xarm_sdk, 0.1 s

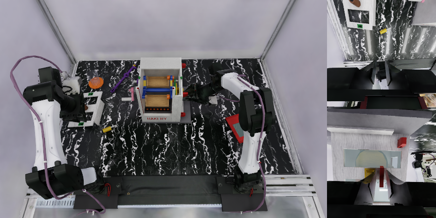R 390 -80 124, 0 72 -69, -100 -3 -3, 26. L 210 344 245, 36 -9 -93, 2 -99 11, 26. Camera -183 11 959, 52 1 -86, 0 -100 -1
right.set_servo_cartesian([389.8, -79.8, 123.9, -177.3, 46.2, -86.5])
right.set_gripper_position(259)
left.set_servo_cartesian([210.1, 344.5, 245.0, 173.4, -20.7, 3.3])
left.set_gripper_position(257)

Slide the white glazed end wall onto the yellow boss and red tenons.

right.set_servo_cartesian([383.8, -87.1, 127.6, -179.8, 46.2, -87.9])
right.set_gripper_position(272)
left.set_servo_cartesian([210.2, 344.6, 244.9, 173.4, -20.8, 3.3])
left.set_gripper_position(252)
